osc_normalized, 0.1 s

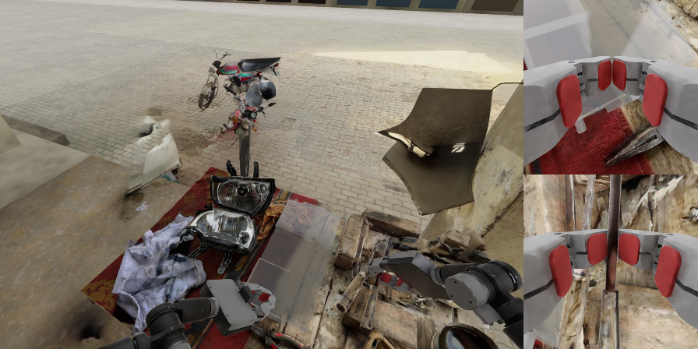R 529 -410 74, 48 17 -86, -50 -75 -43, 9. L 467 -32 38, 40 -59 -70, -83 -56 0, 13. Base. Camera 75 -2 903, 77 -1 -63, -1 -100 0

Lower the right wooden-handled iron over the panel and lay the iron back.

[0.001, 0.000, -0.005, 0.000, 0.000, 0.000, 0.85, 0.000, 0.000, 0.000, 0.000, 0.000, 0.000, 0.77, 0.000, 0.000, 0.000]
